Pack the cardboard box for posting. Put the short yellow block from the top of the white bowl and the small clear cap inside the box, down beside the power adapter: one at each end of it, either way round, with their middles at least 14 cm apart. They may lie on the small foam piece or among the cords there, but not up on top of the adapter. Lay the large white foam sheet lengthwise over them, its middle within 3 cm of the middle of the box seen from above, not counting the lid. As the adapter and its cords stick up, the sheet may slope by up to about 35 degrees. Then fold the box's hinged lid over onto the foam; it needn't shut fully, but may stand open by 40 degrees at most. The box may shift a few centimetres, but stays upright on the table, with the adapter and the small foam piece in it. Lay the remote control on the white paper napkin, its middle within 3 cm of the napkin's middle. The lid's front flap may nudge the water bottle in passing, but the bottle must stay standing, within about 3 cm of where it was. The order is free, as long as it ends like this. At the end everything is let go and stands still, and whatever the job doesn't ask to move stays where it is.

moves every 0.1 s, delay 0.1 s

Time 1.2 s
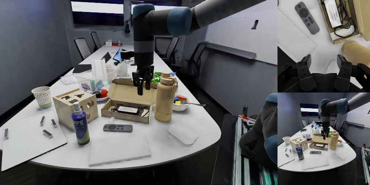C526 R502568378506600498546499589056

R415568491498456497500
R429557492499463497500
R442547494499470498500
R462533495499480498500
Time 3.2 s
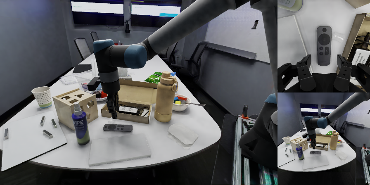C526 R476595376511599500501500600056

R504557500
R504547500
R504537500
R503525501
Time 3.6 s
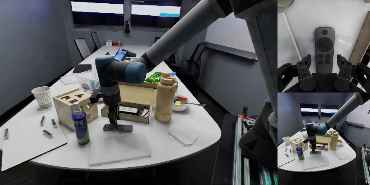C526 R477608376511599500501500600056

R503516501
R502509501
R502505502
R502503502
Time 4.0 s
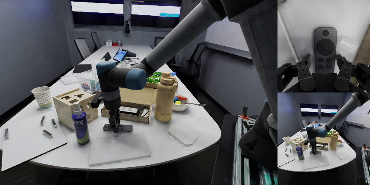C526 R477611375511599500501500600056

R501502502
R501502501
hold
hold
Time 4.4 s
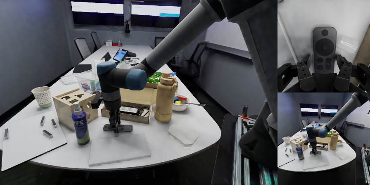C526 R477612376511599500501500600056

hold
hold
hold
R500499500500501500460
R500499500500501500460
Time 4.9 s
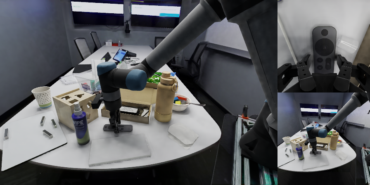C526 R477612376511599500501500600056

R500499500500501500460
hold
R500499500500500500460
R500498500500500500460
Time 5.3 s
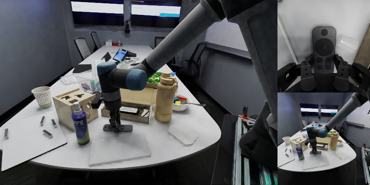C526 R477612376511599500502500600044

R500498500500500500460
hold
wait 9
R499485500
R499470500
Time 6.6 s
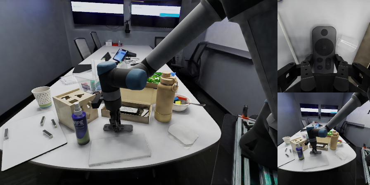C526 R477611376511599500502500600044

R508447498500503501490
R517428496500505501490
R544435489500508501490
R569449482500509500490
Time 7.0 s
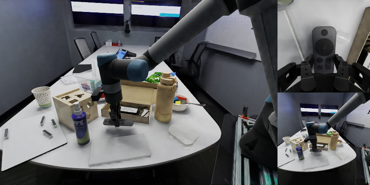C526 R480598375510599500504500600044

R591468479500510500490
R605483477500509499490
R613493479499509499490
R618498482499509500490
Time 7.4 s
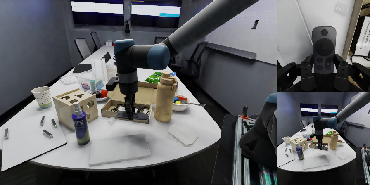C526 R501590370510599499512500599044

R620501487500509500490
R620502491500509500490
R618509495500510500490
R615516499500510499490
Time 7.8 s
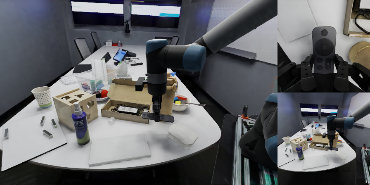C526 R529589368510600498520500598044

R592534500500509499490
R569549500500508499490
R544551499499506500490
R525548498499504500490
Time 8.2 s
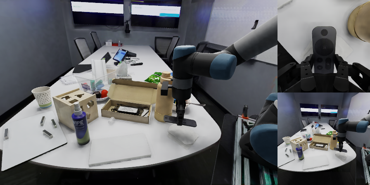C526 R550597368510600498527500596044

R514540498
R508534497
R504525497
R503517497
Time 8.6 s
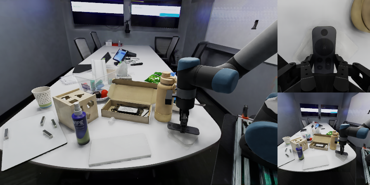C526 R553606368509600497529500596044

R502511498
R502506498
R502504498
R502503498
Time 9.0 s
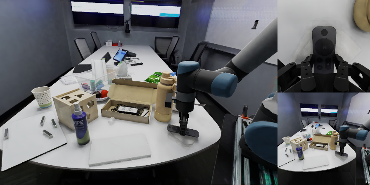C526 R553608368509600497530500596044

R502503498
R501502498
hold
hold
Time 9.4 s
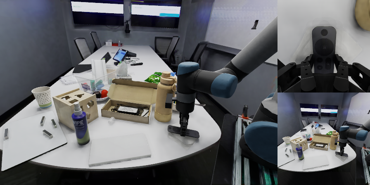C526 R554609367510599497529500596044

hold
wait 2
R500499500501500500514
R500499500501500500514
R500499500501500500514
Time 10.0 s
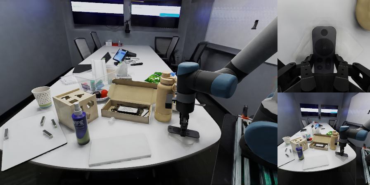C526 R554609367510599497529500596044

R500499500500500500514
R500500501500500500511
hold
hold
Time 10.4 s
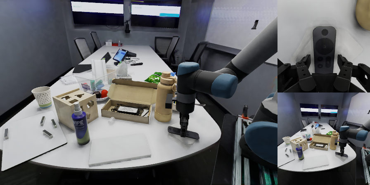C526 R554609367510599497529500596058

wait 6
R499499500
R500485500500501500500
R500471500501503500500
R504447501502510499500
R507427501503518498500
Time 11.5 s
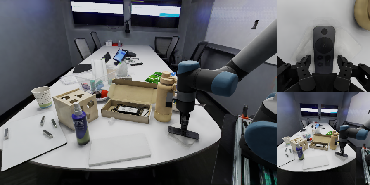C526 R554605367510599497531500595058

R521422513505531496500
R533424524506543494500
R550438541508553493500
R562452554509559492500
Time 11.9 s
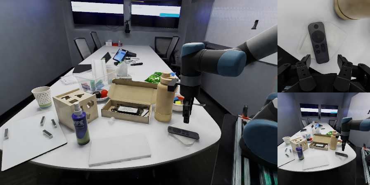C526 R559587371513599497555495584058

R567464566510563492500
R569472575510565491500
R554480584510565491500
R538485591509564491500
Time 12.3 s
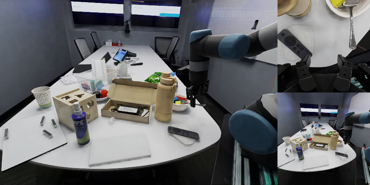C526 R575579387518598497588485544058

R504492589509561492500
R474497587508558492500
R447500572508551493500
R429503559507544494500
